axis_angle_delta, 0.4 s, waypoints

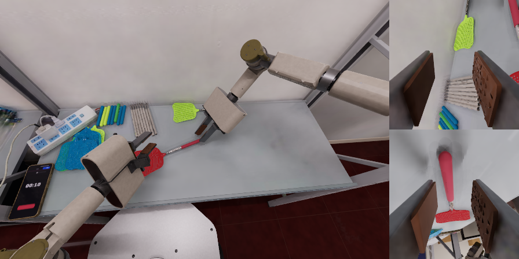R 478 -218 45, -34 55 -76, -93 -30 19, 30. L 423 -48 133, 81 -44 -39, -50 -17 -85, 33. Camera 200 -140 551, 51 -9 -85, -10 -99 5

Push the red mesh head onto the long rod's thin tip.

right position: 1.0 -2.3 4.6; rotation: -0.03 -0.84 -0.55 0.6; gripper: 4.2
left rotation: 0.56 -0.55 0.62 0.8; gripper: 3.4
